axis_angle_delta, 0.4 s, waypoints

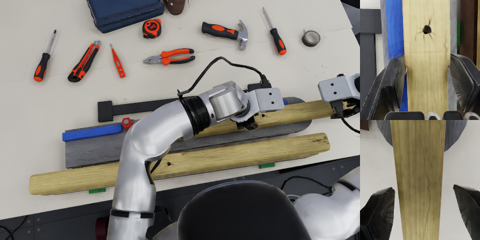R 237 -368 94, 0 17 -99, 100 -3 0, 62. L 240 -160 96, -5 -50 -86, -100 5 2, 43. Camera 86 52 682, 30 -6 -95, -19 -98 0

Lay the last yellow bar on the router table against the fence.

right position: 0.1 16.1 0.8; rotation: 0.47 0.88 0.00 1.0; gripper: 6.6
left position: 0.5 16.1 0.0; rotation: 0.56 -0.63 0.54 1.2; gripper: 0.0
